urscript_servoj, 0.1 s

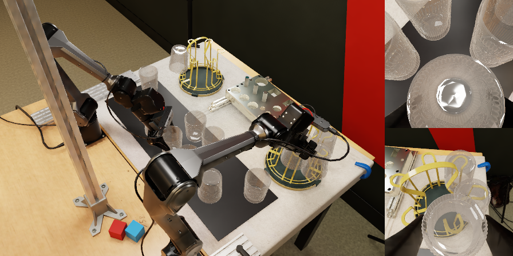R joints -2 78 -61 34 -3 -5, 412 -294 218, 70 3 -71, 7 -100 2, 69. L joints -50 70 -28 18 0 0, 190 51 70, 36 -44 -82, -78 -62 -1, 74. Camera -220 -611 969, 41 54 -74, 79 -61 0
servoj([-0.0368, 1.3541, -1.0697, 0.6015, -0.0555, -0.0892]) # right
rq_move(79) # right
servoj([-0.8742, 1.2277, -0.4815, 0.3159, 0.0002, -0.0018]) # left
rq_move(65) # left

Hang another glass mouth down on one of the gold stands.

servoj([-0.0291, 1.4168, -0.9605, 0.4453, -0.0252, -0.0838]) # right
rq_move(185) # right
servoj([-0.8753, 1.2320, -0.4861, 0.3122, 0.0016, -0.0150]) # left
rq_move(169) # left
